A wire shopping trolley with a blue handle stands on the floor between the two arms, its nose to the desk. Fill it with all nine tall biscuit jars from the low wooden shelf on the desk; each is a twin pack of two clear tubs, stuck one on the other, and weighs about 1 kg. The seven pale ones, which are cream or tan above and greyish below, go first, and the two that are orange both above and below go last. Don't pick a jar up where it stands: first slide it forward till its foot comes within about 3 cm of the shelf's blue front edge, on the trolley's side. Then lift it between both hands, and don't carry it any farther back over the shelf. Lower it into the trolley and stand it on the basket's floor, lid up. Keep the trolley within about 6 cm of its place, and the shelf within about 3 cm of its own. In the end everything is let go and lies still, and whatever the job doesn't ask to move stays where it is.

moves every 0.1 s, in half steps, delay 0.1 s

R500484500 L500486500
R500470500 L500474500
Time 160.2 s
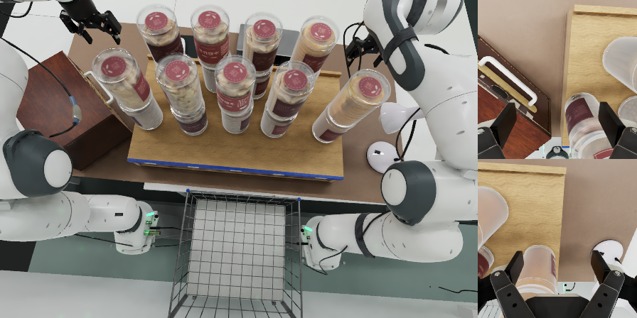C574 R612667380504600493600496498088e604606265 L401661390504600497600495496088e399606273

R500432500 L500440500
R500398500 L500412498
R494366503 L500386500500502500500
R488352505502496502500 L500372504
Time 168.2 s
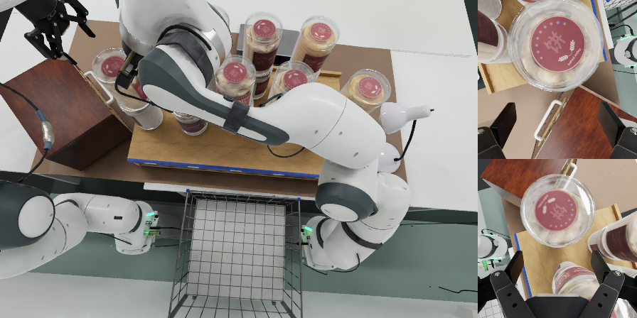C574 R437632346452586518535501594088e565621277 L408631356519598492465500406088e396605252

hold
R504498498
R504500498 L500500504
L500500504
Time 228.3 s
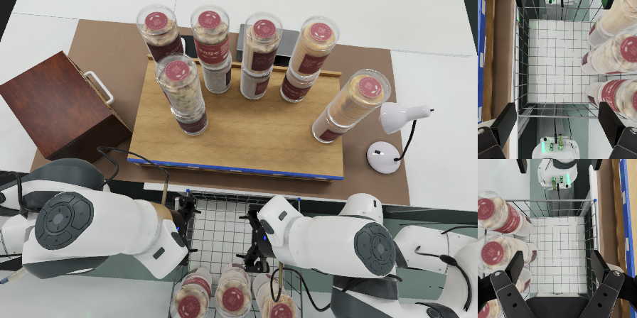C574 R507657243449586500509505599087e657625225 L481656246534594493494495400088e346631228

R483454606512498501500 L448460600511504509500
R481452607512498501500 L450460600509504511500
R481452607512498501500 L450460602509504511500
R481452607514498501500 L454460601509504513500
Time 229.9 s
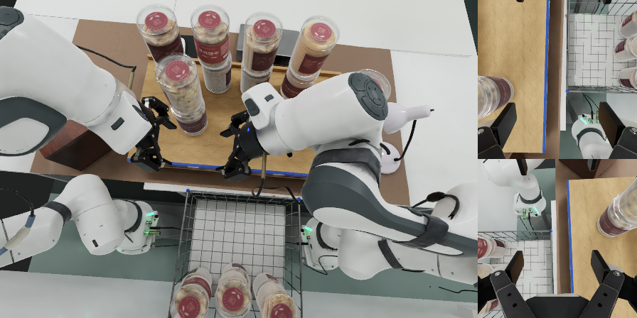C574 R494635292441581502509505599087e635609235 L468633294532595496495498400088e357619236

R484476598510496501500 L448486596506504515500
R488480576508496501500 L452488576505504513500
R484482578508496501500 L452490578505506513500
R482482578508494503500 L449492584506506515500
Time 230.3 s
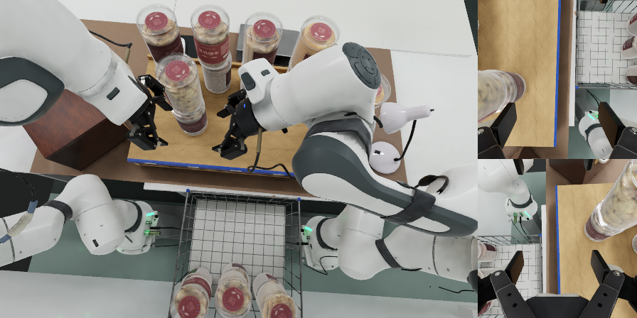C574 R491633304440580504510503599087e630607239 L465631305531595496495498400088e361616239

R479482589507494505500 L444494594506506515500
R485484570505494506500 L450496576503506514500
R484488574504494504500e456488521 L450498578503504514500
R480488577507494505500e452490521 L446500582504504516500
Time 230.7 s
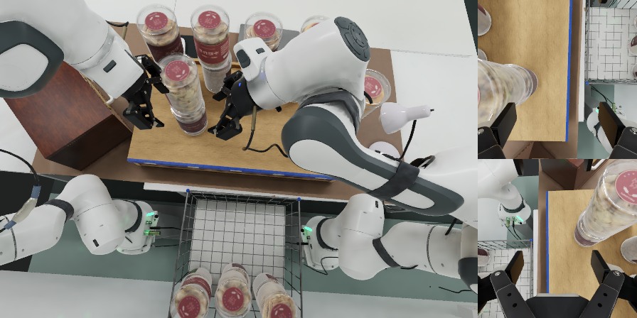C574 R488632315439579504510503599087e624605243 L462630317530595497495498400088e364613243

R479488591507496505500 L441500593506506515500
R488490576506496503500 L447500572503506514500
R489494582506496503500 L448502576503506514500
R487492584506496503500 L446502578504506516500
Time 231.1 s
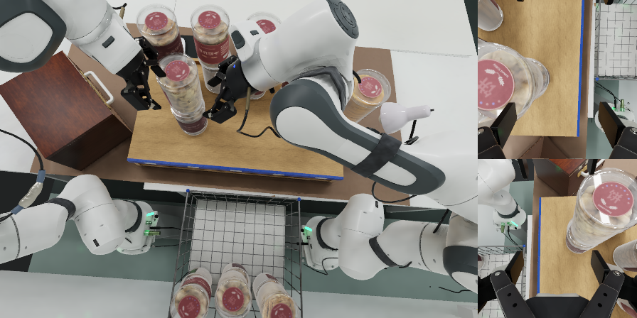C574 R485632325436577504509503600087e617604246 L459630328528596497495499400088e369611247

R485492586506496503500 L444504582504506516500
R488492576506496503500 L445502572503504514500
R487492564506496503500 L448502562503504514500
R489492551506496503500 L451500551503506514500
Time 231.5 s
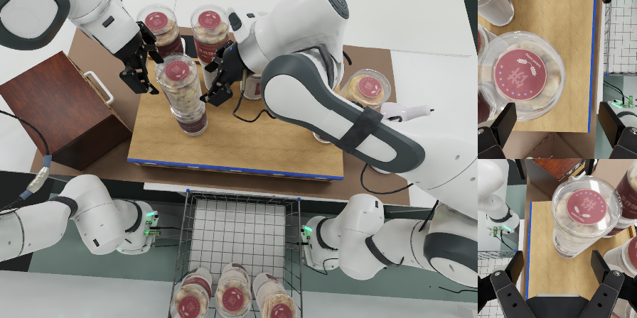C574 R482633336435576504510503599087e610603250 L457631338527596498495499400088e373609251

R493490545506494501500 L453500545503506514500
R498488538506494501500 L452500539501506514500
R500488534506494501500 L453500533501506514500
R503488528506494501500 L453500529501506512500
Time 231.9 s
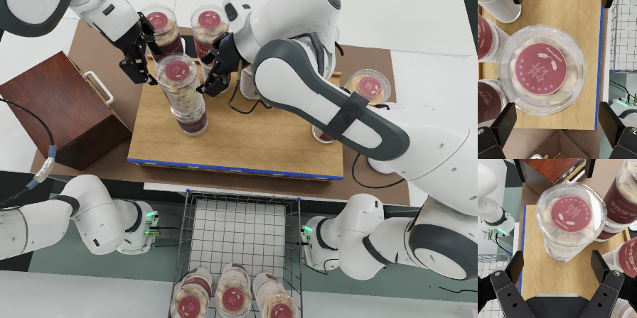C574 R480633342434575505510502599087e605603252 L456631344526596498495499400088e376608253

R505490526504494502500 L454500525501506512500
R505490524504494502500 L454500523501506512500
R505490524504494500500 L454500523501506512500
R506492517504494500500 L456500517501506512500
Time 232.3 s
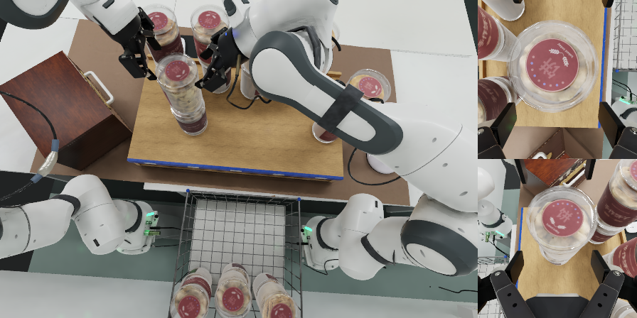C574 R479633346433574505510502599087e602603254 L455631348526597498495499400088e378607255

R507490511504494500500 L457500513501506512500
R509490507504494500500 L458500506501506512500
R511490505504494500500 L460500504501506510500
R513490505504494500500 L460500504501506510500
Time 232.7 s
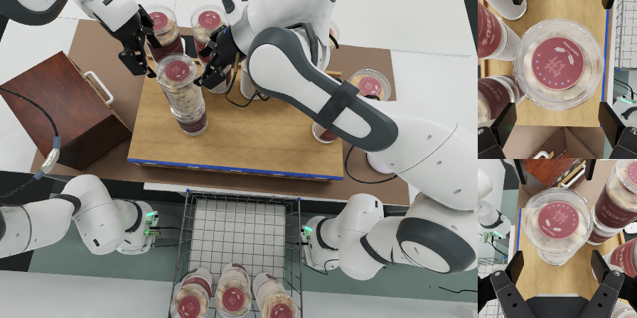C574 R478633347433574506510502599087e601603254 L454631349525597498495499400088e379607256

R513490505504494500500 L460500504501506510500
R510492503 L466500504501504508500
R508494499 L478500502501502506500
R504498498 L490500501
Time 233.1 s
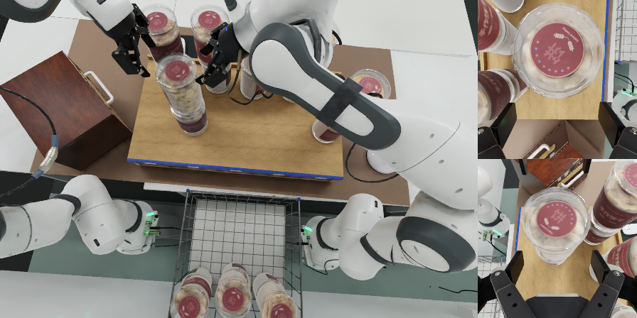C574 R479632348433574506508500600087e601603254 L450631350522598498493499400088e379607256

hold
hold
hold
hold
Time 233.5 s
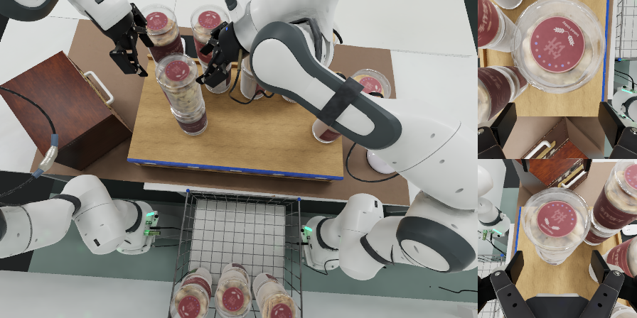C574 R479632348433574505508500600087e601603254 L449631350521598498493499400088e379607256

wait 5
R504518498 L500520498
R504538498 L500538498
R500564498 L504564498
R496576498 L508580499
R496564498 L508570497
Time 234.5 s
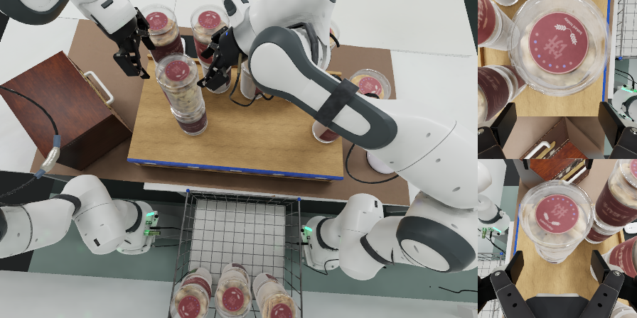C574 R479637348434575505507500600087e601603254 L449636350519598497493498400088e379607256

R486554499 L513560491
R478540500 L517546488506500495500
R474534501 L521538486505500493500
R476526505 L514528484505500493500
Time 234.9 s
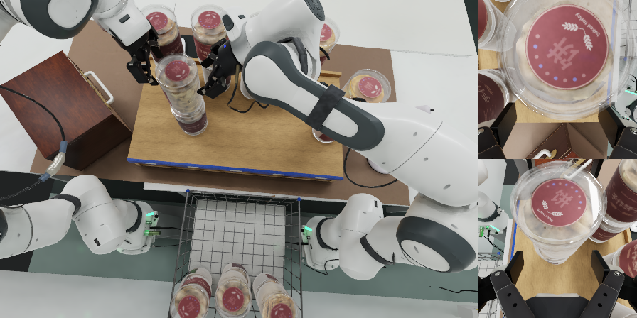C574 R478645347433574504507501600087e601603254 L452644351518598496492498400088e379607255

R475520509 L514518484503498494500
R473514511 L514510484503498494500
R471508513 L516504484503498494500
R469506513 L521504486503496494500
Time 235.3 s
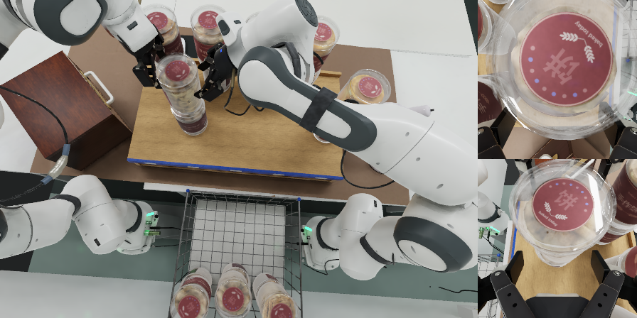C574 R476647346433574503507501600087e599604255 L454647351518598497491498400088e379607255

R467502516 L525504487503496494500
R466500518 L527504489503496494500
R470498519 L525506489501494494500
R474500519 L521506492501494494500
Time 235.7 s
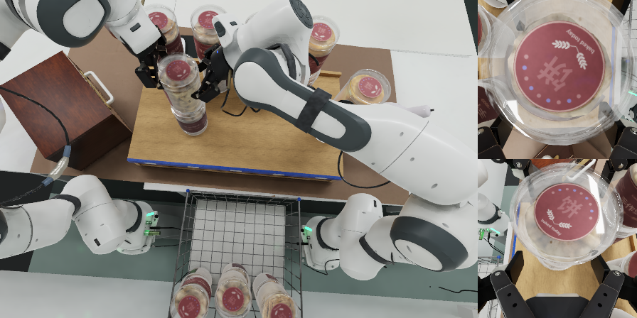C574 R474648346433574503507502600087e598604255 L456646350518598497490499401088e380607255

R476500517 L517506494501492492500
R479500514 L515506494501492492500
R479498512 L515506494501492492500
R479498512 L515506494501492492500
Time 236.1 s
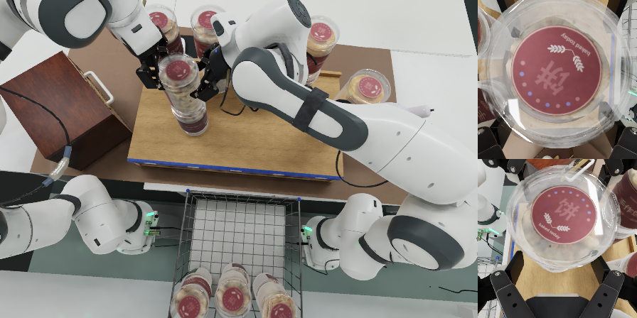C574 R473648347433574504507501600087e597604255 L457646350517598497489499401088e379607255

R481498510 L513506495501492492500
R483500506 L512506495499496494500
R488500501 L512506495
R492500499 L512504495
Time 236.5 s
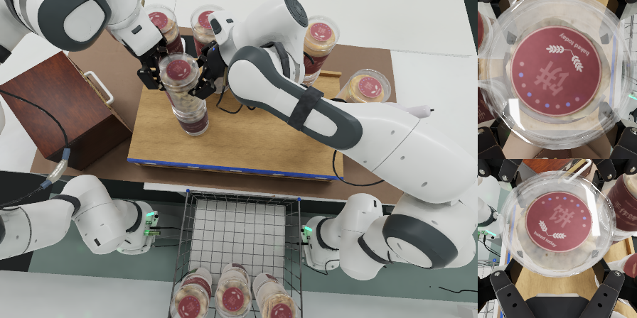C574 R471648348433574505508500600088e595604256 L457646350519598499492500400088e379607254

R494500497 L513504495
R496500496 L513504495
R496500496 L513504495
R496500496 L513504495
R496500498 L513504495
R496500498 L513504495
R496500498 L513504495
R496500498 L513504495
R496500498 L513504495
R496500498 L513504495
R494494497500500498490 L515498494500500496490
R494490497500500498490 L515492494500500496490
R493486487498500498490 L516490484498500496490
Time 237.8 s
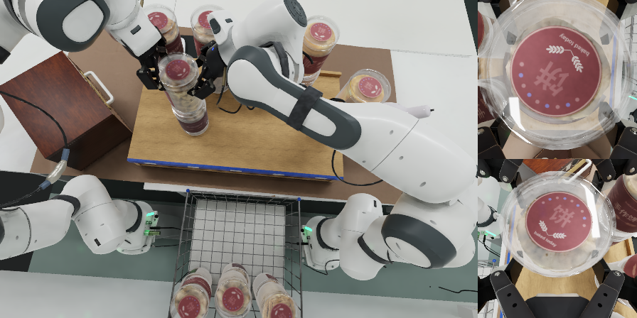C574 R471648348433574505508500600087e595604256 L456646350519598499493500400087e378607254

R493484477 L517486474
R491484451496500500490 L515488450494502497490
R490484427494500501490 L514488426494502497490
R489486401494502501490 L515488398494502497490
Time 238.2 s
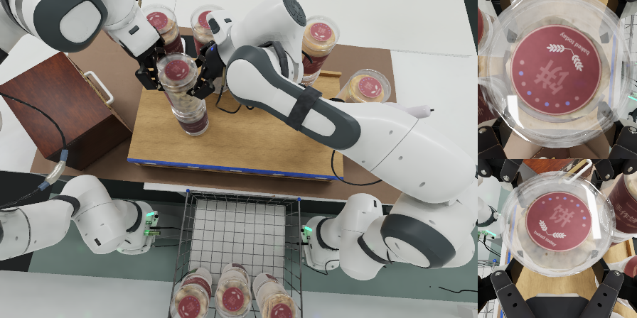C574 R470647348433574505507500600087e595604256 L455646349519598499494500400086e377608253

R491486378494502501490 L519488375494504497490
R493486380494502503490 L523488379496504496490
R495486376 L527488376495504494490
R497484378498504504490 L529488376497504494490
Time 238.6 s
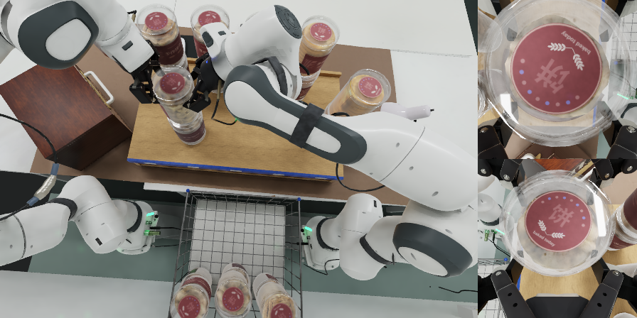C574 R469647337434576503506502600086e599603253 L453646337518598497495498400084e372610246

R498484386498506504490 L530488384497506494490
R497484382498506504490 L530488382497506492490
R495484380499506506490 L529488378497506492490
R497484396499504506490 L533488396495504490490
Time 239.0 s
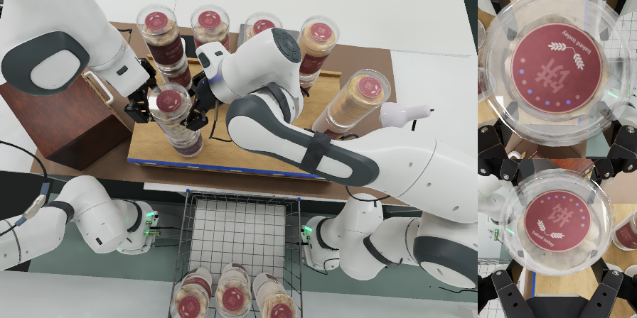C574 R468648323435576502506502600086e605603250 L452646324517599498495499400084e366614239

R496464410499504506490 L539470409495504490490
R494444424498506504490 L546450423495504490490
R498424426500506504490 L558430425495506490490
R502406427503506506490 L570412424497504488490
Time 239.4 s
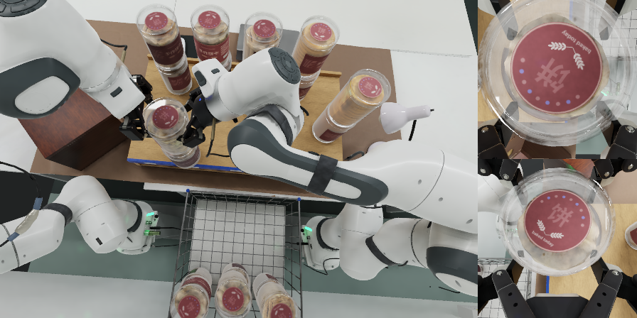C574 R466647312435576501505503600085e609603247 L450645313515599498495498400083e362617235

R515414416503506508490 L583420415499504486490
R525428409505506508490 L595436405499504486490
R523446417505506510490 L594454416499504486490
R527460413503506510490 L597468411499506486490
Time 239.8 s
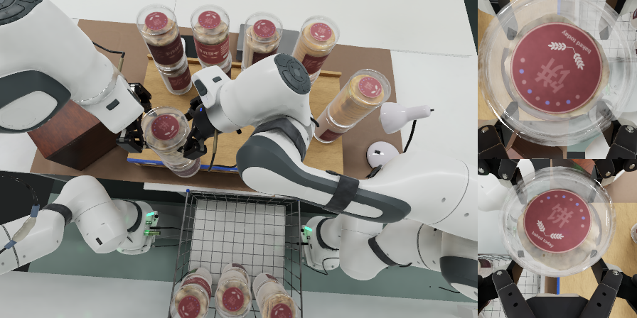C574 R469641303437577501505503600085e615603244 L453639303514599498495499400083e362618233

R530466408503506512490e571516452 L601474407498506484490
R525468417505506512490e564516455 L598476415498506484490
R527470411505508512490 L599478409498506484490
R528470406505506512490 L601478405498506482490
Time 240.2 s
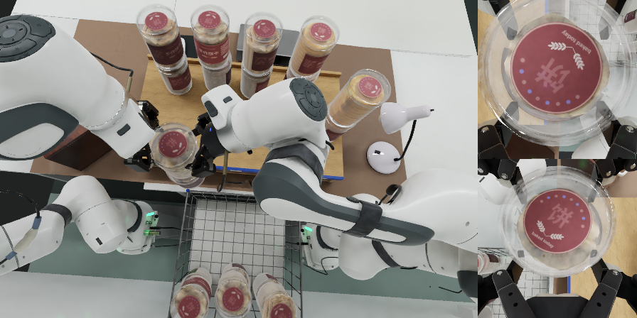C574 R475641292437578501505503600085e623605239 L459639293513599498495499400083e362619230

R525468415505506512490 L597478413498504482490
R527468413505506513490 L601478411500504482490
R531468410505506513490 L603478409500504482490
R527468417505508512490 L602478417500506482490
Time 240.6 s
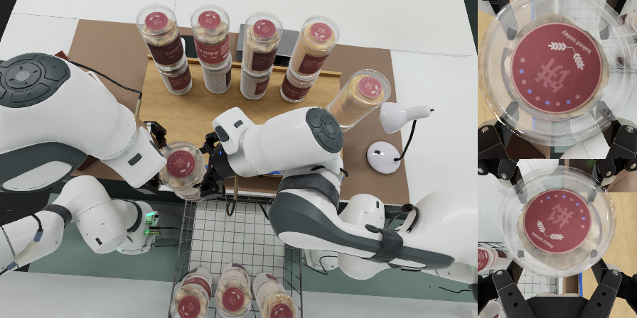C574 R480642280437578500504503600085e630607234 L464640281513599498496499400083e361620228

R529470414505508512490 L603480413500506482490
R531472412505508512490 L605482410500506480490
R528472419505508513490 L602484417500506480490
R525482417505508513490 L600494417500506480490
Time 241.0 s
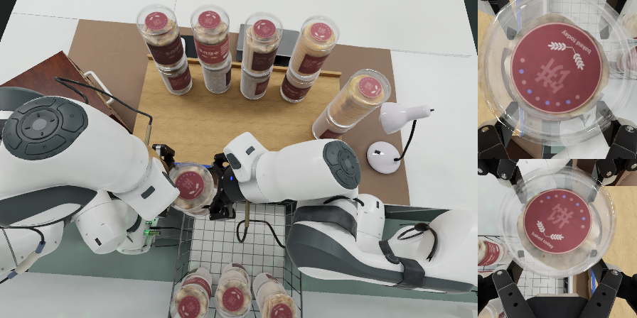C574 R486643268438578500505503600085e638611230 L469641269512599498495499400083e361620227

R521490415506506515490 L598502415500506480490
R518494422506506515490 L592506420498504480490
R510506423504506516490 L586518420498504480490
R502516423504506518490 L578526423496504480490
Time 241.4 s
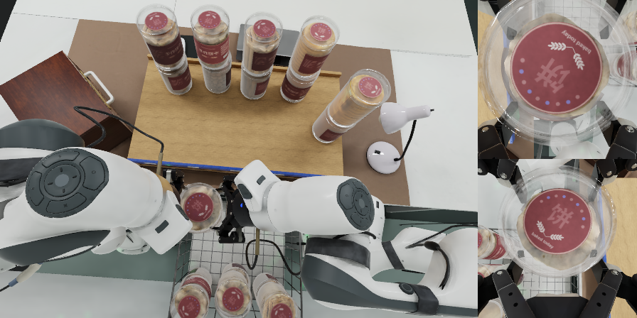C574 R491647257439579502505502600085e645616225 L474645257513599500494500400083e360622225

R495518430504504518490 L573530428496504480490
R487526435502504520490 L565538435496502480490
R484530439502504520490 L562542439496502480490
R480528446502504522490 L559540446496502480490
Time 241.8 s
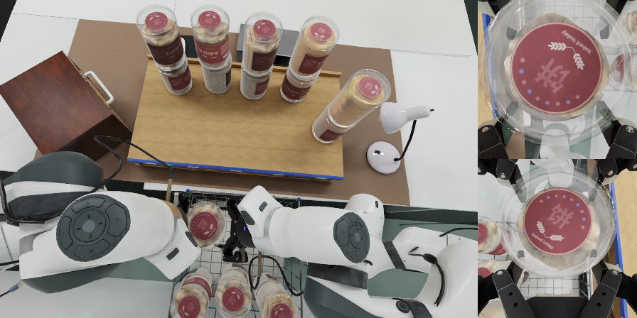C574 R493657247440580502506502600085e649619224 L476655248512599500494500400083e357624224

R478530448502504522490 L557544446496502478490
R478530448502502522490 L557544446496500478490
R479526452504502520490 L557540450495500476490
R473526453504502520490e499502492 L553540450495500476490
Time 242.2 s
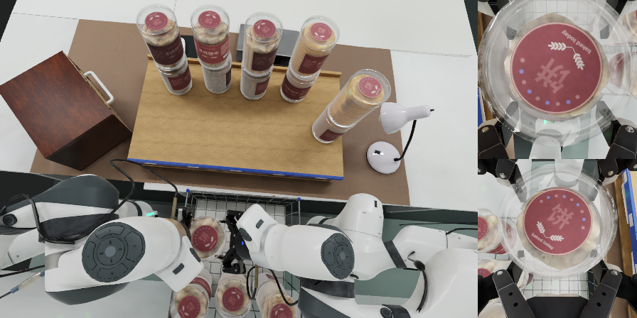C574 R493669239440580502506502600084e649619223 L476667240511599499494500400083e354628223

R469526453504502520490 L547540451496500478490
R463522458504502522490 L544536455496500478490
R454526461504502520490 L534540458498500478490
R446530462502502520490 L526542459496500478490
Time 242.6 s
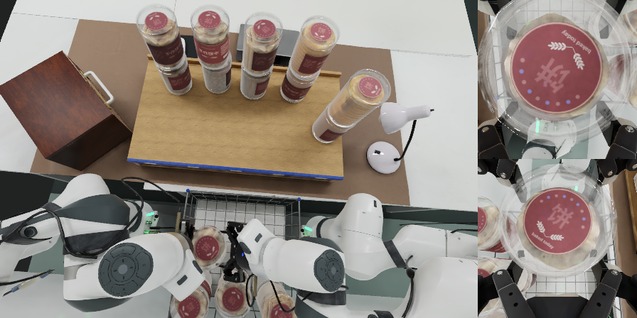C574 R493681232439579503507501600084e648619222 L476679233512599500493500400083e350631222

R442522466502502518490 L522534465496500480490
R435524471502500518490 L515536468496500480490
R429526471500500516490 L509538469496500480490
R433510479500500516490 L514522476496498478490
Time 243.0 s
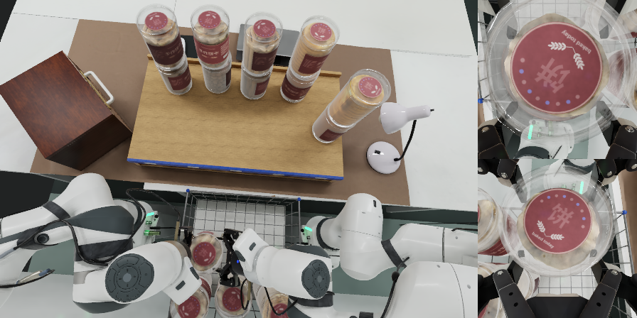C574 R490693227439579504507501600084e641614223 L473691228512599500493500400083e345635223

R438510482502500516490 L518522480496500478490
R442506486502500516490 L523518486498500478490
R447498490502502516490 L529510487498500480490
R459492490502500516490 L529504489498500480490
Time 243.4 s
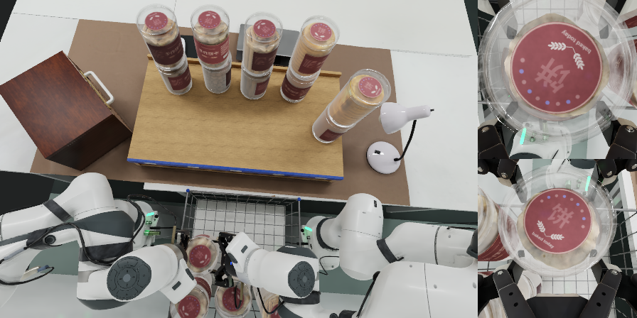C574 R486702225439579503507501600084e630609224 L469700226512599499493500400083e341639225

R467484493502500518490 L529496493498498480490
R473476495502500518490 L529488493498498480490
R475468495502500518490 L530480495498500480490
R481470494502500516490 L528482495498500480490
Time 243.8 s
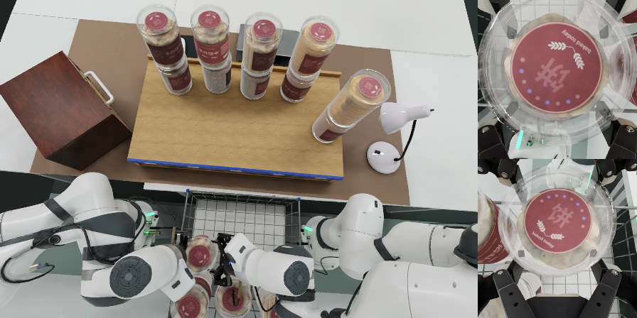C574 R485707224438578503507501600084e624607224 L468705225513599499493500400083e339640226

R485474494501500514490 L524486495498500482490e482534486
R489480493501500512490 L520490496498500482490e482536486
R491484493501500512490 L518496496498500484490
R495490494501500510490 L514500497499500486490
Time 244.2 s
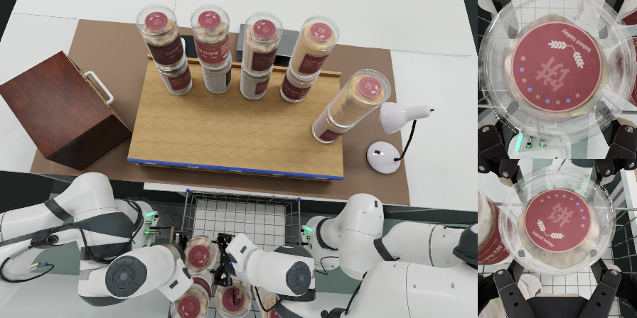C574 R485707224436577504507501600084e624607224 L468705225515599499494500400083e338642226

R497490494501500510490 L514500497499502488490
R497490494501500508490 L514500497499502490490
R497490492501500508490 L514500497499502490490
R497490492501500506490 L514500497499502492490
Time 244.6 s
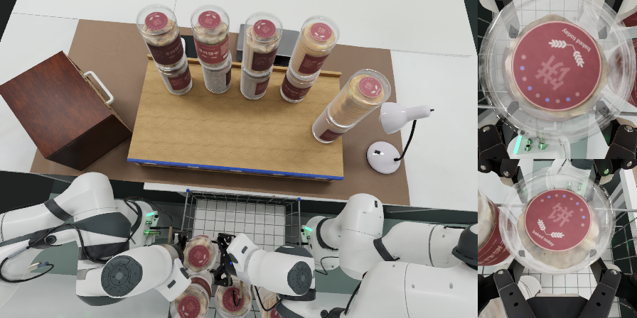C574 R485707224435576504507501600083e624607224 L468705225517599499494499400082e336645225

R497490492501500506490 L514500497499502492490
R497490492501500506490 L514500497499502492490
R497490492501500506490 L514500497499502492490
R497490492501500506490 L514500497499502492490
R497490492501500506490 L514500497499502492490
R497490492501500506490 L514500497499502492490
R497490492501500506490 L514500497499502492490
R497490492501500506490 L514500497499502492490
R497490492501500506490 L514500497499502492490
R497490492501500506490 L514500497499502492490
R505490493501500506514 L496500498499502492514
R513490495501500506500 L478500502499502492506
R519480494501500506500 L468492501499502492506
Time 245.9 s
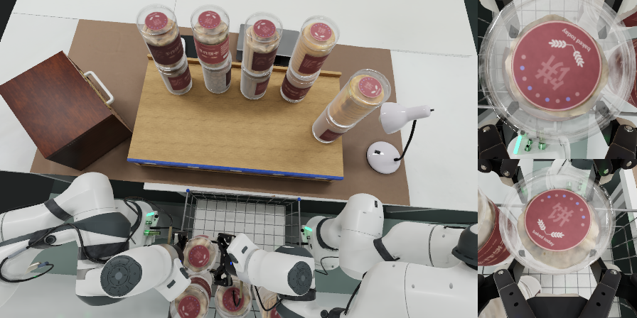C574 R485707224435576504507501600084e624607224 L468705225518598499494500400085e336646226

R527474493 L458480500499502492500
R542454498 L459454494499504494500
R556430500 L461430492
R556400512 L468402497
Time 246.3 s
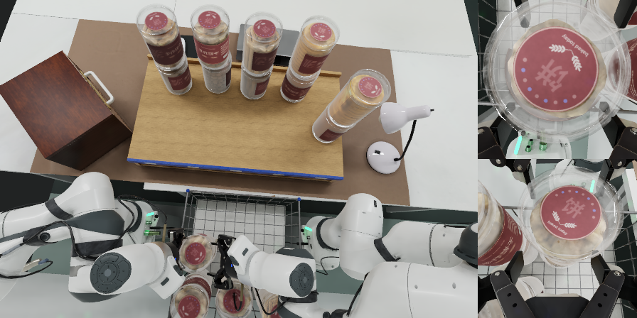C574 R485705222435576502506502600087e627608225 L466704227521598499496499400088e332651227

R552376521506502503500 L472384501502506502500
R557372560506504501500e650588476 L485378532
R560380596508504497500 L499380564502504504500
R564392626507504493500 L510388591502504504500
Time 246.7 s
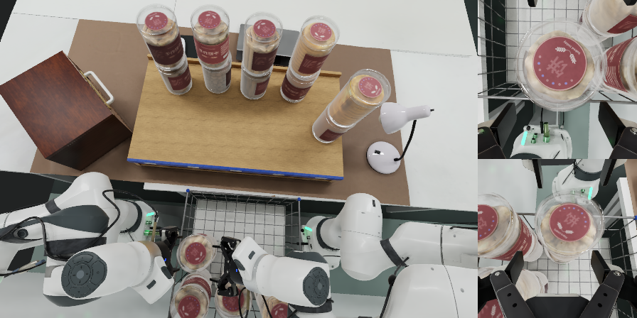C574 R488689223435576501506504600087e641614224 L465689229526597499495500400088e331652227

R565402638507504491500 L517396605501506506500
R563408642509504491500 L519400607501508508500
R563412640511504489500 L521400606499510510500
R565414638511504487500 L523398606499510510500
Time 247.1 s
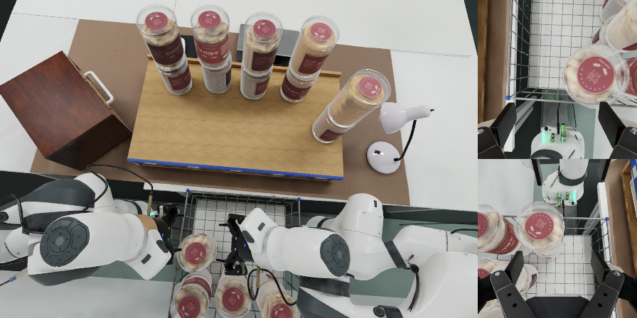C574 R494673239438578500506505600087e651620223 L468675245530595500498501400088e336647223

R567414636509504487500 L526396608499510510500e582392511
R567414636509504487500 L526396612499510510500
R568414634508502485500 L528396616499510508500
R566418634508502483500 L527396618499510508500
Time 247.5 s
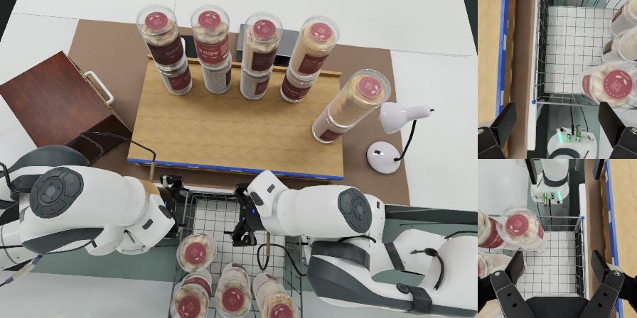C574 R499658257442581500506504600087e651621222 L473661262533595500498501400088e344636224

R562420632508504483500 L527396618499510508500
R557426637508504481500 L527398622499510508500
R553430641506504479500 L529402626499510508500
R550446633506504479500 L527416618499510510500
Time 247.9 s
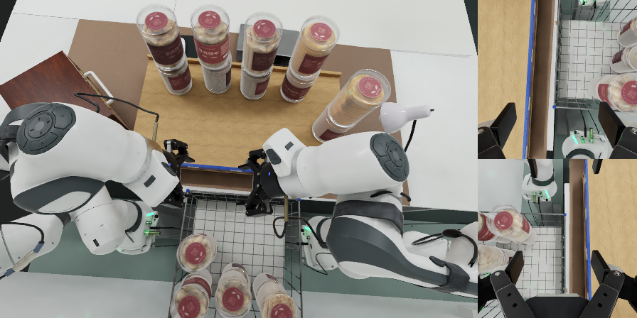C574 R507643274445583500506503600087e648618223 L479647279535594500497501400088e354625228

R548458626506504479500 L524432610499510510500
R546470616506504479500e448466520 L521444600499510510500
R541484586506504481500e461476510 L510460575499510510500
R545488586506504481500 L508464576501510508500
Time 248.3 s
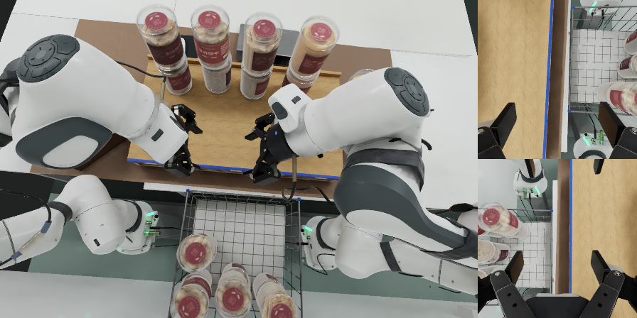C574 R510635290449586500505504600087e641613227 L484637294536593499497500400088e363616235

R550488591506504481500 L507466582501508508500
R557486603506504481500 L510464593503508506500
R553490587506504483500 L506472580503508508500
R554494589506504483500 L511476585501510508500
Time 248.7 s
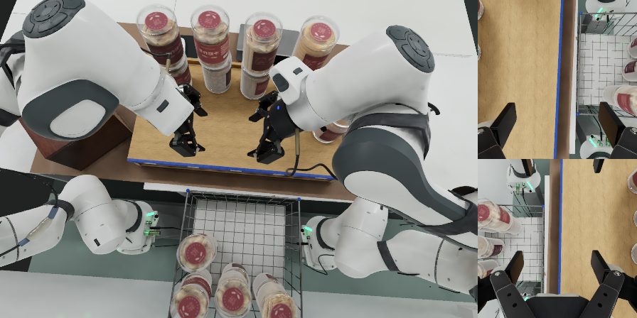C574 R513631301453588500505503600087e635610230 L487633304538593498497499400088e369612240

R556498593506504481500 L516480591501510508500
R561498604506504481500 L517480601503508506500
R557502586504506481500 L513484585503508506500
R558504590504506481500 L515488589503508506500
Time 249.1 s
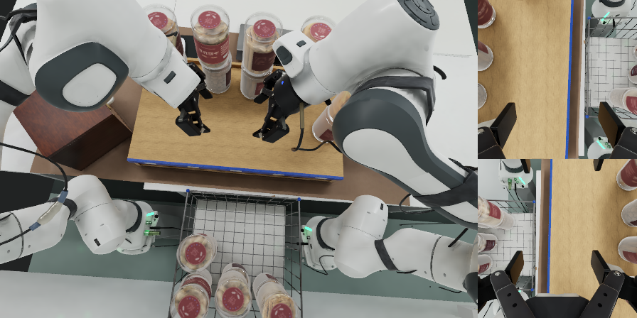C574 R516629312456590500505502600087e629607235 L490631315538592498496499400088e375609245

R560508594504506481500 L518490593502508504500
R565508604504504479500 L521490602502508504500
R561508586504504481500 L515492587502508504500
R562508588504504481500 L519494588500508504500
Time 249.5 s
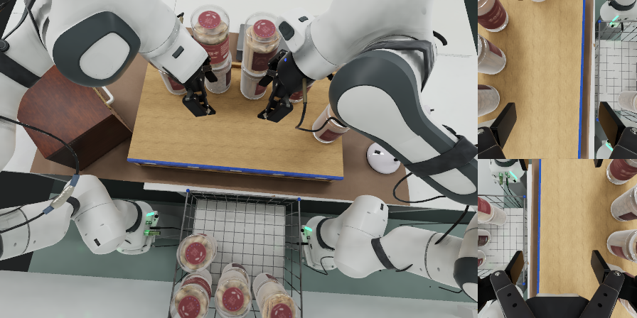C574 R519629323459591500505502600087e624605239 L493631326539592498497500400088e382607251

R562510592504504479500 L524494592500510502500
R567510601504504479500 L527494600500510500500
R563510584504506481500 L523494582500510500500
R564508588502506480500 L527494582498510498500
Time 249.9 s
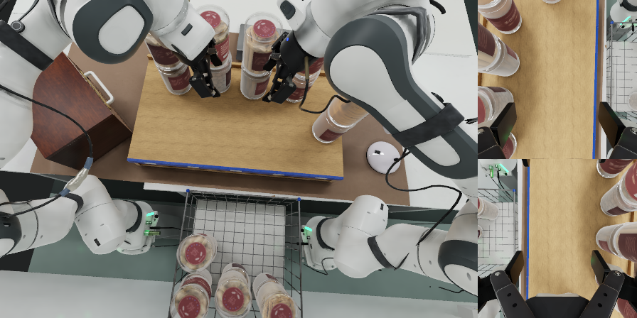C574 R522629335463593500505502600087e617604245 L495631338539592500497501400088e389605257

R566508588502506480500 L529492583498510498500
R571506597502504480500 L530492595498510496500
R563506582502504482500 L525492580498508498500
R561506584500506482500 L527496584498508498500
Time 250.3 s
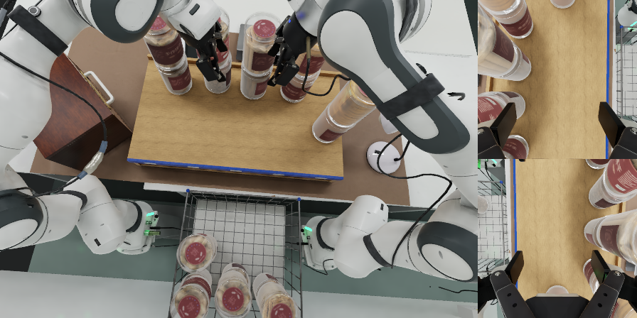C574 R526630347468595501505500600087e609603250 L499632350541591500497501400088e396605263

R561504584498506484500 L529496585498510498500
R564502594498506484500 L532494593498510498500
R558502576497504486500 L524496578498510500500
R559502580497504486500 L525498580498512500500
